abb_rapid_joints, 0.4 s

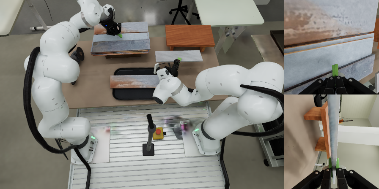R joints 44 -14 12 -157 -86 101 53, 414 -250 174, 86 -50 -13, 15 -1 99, 10. L joints -1 19 -14 -91 -28 117 0, 646 131 184, 0 -50 -86, 0 -86 50, 0. Camera -229 18 1069, 42 -1 -91, -6 -100 -2
T_ROB_R: MoveAbsJ [43.8,-14.4,12.5,-157.3,-86.5,100.8,52.6], vmax, fine, tool0;
T_ROB_R: g_MoveTo 10.4;
T_ROB_L: MoveAbsJ [-1.1,19.0,-13.5,-90.8,-28.0,116.9,-0.4], vmax, fine, tool0;
T_ROB_L: g_MoveTo 0.3;

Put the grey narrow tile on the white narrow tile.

T_ROB_R: MoveAbsJ [40.3,-23.2,7.0,-164.1,-89.5,109.0,47.2], vmax, fine, tool0;
T_ROB_R: g_MoveTo 0.0;
T_ROB_L: MoveAbsJ [-0.9,19.0,-13.6,-90.8,-28.1,116.9,-0.4], vmax, fine, tool0;
T_ROB_L: g_MoveTo 0.0;
